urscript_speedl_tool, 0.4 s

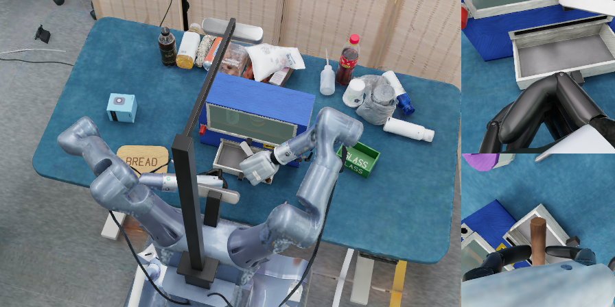R 98 1652 870, 16 91 38, -81 34 -47, 16, tips -1 96 113, -14 114 143, -20 78 90, -37 80 83, -54 81 72. L -45 1716 887, 29 65 70, 89 7 -45, 22, tips -1 96 118, 19 116 148, 19 79 82, 36 83 73, 54 83 67. Camera 1787, 0 87 49, 100 0 0

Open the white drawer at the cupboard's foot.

speedl(in_tool([-0.050, -0.003, 0.069, 0.20, -0.17, -1.16]), a=5) # right
rq_move(255) # right
set_thumb([0.000, 0.000, 0.000]) # right
set_index([0.000, 0.000, 0.000]) # right
set_middle([0.000, 0.000, 0.000]) # right
set_ring([0.000, 0.000, 0.000]) # right
set_little([0.000, 0.000, 0.000]) # right
speedl(in_tool([0.000, -0.001, 0.001, 0.00, 0.00, 0.00]), a=5) # left
rq_move(184) # left
set_thumb([0.000, 0.000, 0.000]) # left
set_index([0.000, 0.000, 0.000]) # left
set_middle([0.000, 0.000, 0.000]) # left
set_ring([0.000, 0.000, 0.000]) # left
set_little([0.000, 0.000, 0.000]) # left
